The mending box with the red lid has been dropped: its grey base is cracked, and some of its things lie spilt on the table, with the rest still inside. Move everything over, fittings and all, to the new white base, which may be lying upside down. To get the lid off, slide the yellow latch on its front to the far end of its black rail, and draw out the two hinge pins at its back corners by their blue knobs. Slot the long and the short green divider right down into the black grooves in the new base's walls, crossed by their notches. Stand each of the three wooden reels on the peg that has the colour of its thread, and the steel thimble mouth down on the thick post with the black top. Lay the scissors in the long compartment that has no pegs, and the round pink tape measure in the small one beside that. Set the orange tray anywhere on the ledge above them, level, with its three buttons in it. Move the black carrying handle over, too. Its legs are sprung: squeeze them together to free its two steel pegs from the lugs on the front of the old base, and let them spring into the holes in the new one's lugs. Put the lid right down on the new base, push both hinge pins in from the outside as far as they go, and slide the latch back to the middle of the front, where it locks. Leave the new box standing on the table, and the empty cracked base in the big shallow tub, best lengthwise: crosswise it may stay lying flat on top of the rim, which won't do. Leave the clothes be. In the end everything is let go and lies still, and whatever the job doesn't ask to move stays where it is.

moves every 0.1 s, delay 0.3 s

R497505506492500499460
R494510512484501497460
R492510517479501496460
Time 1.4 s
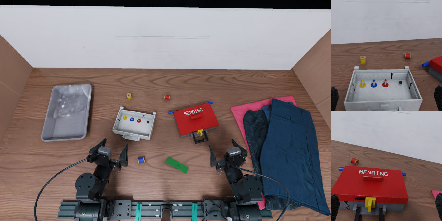C564 R558669298479509597596485522091 L455674298527511596596497473091

R495501519482503496476
R497499521483505496488
R496500521482505496500
R495503520480505497500
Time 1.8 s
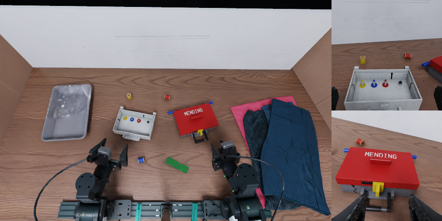C564 R555677302477534591595488528029 L455674298527511596596497473091

R495503521481505497500
R495502521481504497500
R494501520481504497500
R493501519482504497500
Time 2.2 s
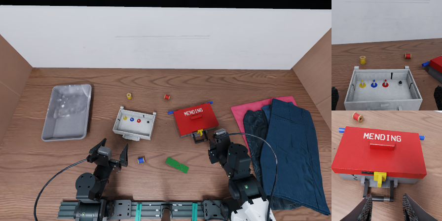C564 R553681307481555581595490529028 L455674298527511596596497473091

R493501518482503498500
R494500518482503498500
R493501518482503497500
R492505519482503498500
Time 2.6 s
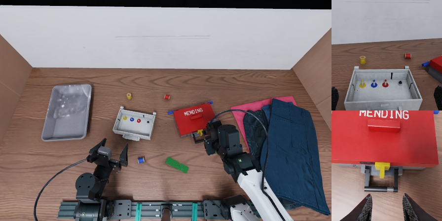C564 R551686312486579560595494530028 L455674298527511596596497473091

R491508520484503498500
R492507517488502499500
R493507512492502499500
R494506508494501500500
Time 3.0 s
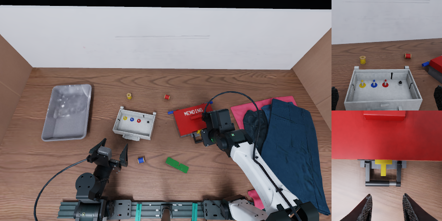C564 R550689316490591541596497529028 L455674298527511596596497473091

R494507506495501500500
R495507506495501500500
R495506506495501500500
R495506506496501500500
